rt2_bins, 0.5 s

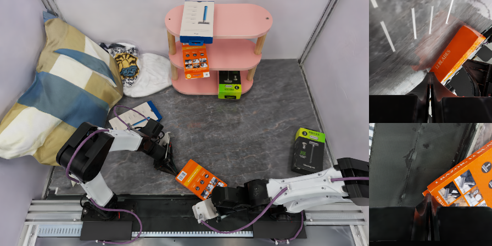R 19 -87 25, 3 54 -84, 92 32 24, 0. L 148 60 21, -19 -67 -71, 10 -74 67, 0. Camera -175 -3 944, 51 3 -86, 0 -100 -3

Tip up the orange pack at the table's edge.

0 156 121 164 141 229 100 255 132 131 158 187 188 194 255
